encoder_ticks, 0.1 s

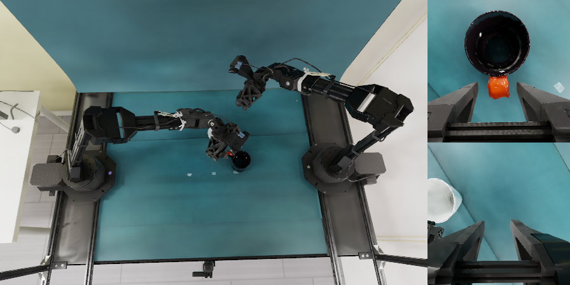R joints -43 3 20 20 50 -21, 244 -126 150, 3 42 -91, 84 -51 -21, 28. L joints 14 34 -9 -28 51 69, 68 -83 63, -28 -37 -89, -78 63 -2, 46. Camera -238 -7 1002, 35 -1 -94, -3 -100 0
1557,2082,2271,2279,2615,1814,28,2206,2431,1944,1728,2624,2829,46

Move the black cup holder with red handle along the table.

1557,2082,2271,2279,2615,1814,27,2208,2435,1941,1726,2632,2830,1
